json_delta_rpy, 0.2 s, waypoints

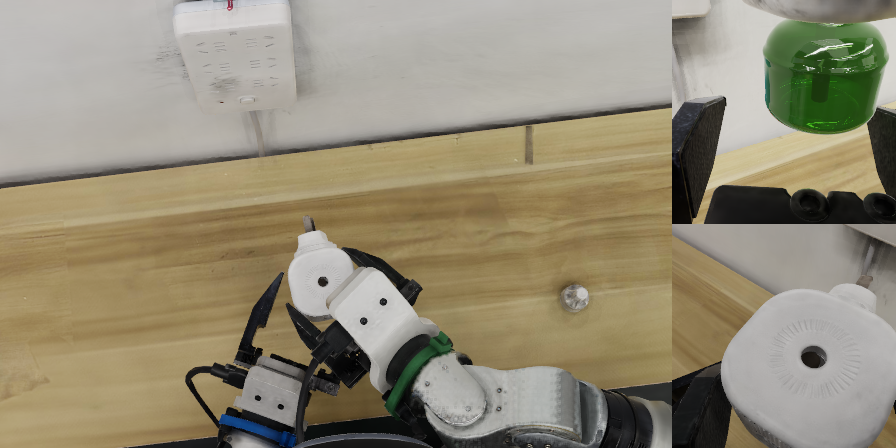R 242 14 227, 67 58 -47, 66 -75 1, 61. L 241 23 167, 92 -39 -3, -39 -92 -7, 61. Camera 105 13 1043, 23 -1 -97, -6 -100 0

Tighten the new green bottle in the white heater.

{"right": {"position": {"x": 2.0, "y": -0.1, "z": -2.0}, "rotation": {"roll": 0.2, "pitch": 0.6, "yaw": 18.0}, "grip": 0.25}, "left": {"position": {"x": -0.2, "y": -4.0, "z": 16.0}, "rotation": {"roll": -3.6, "pitch": -0.7, "yaw": -19.2}, "grip": 0.76}}
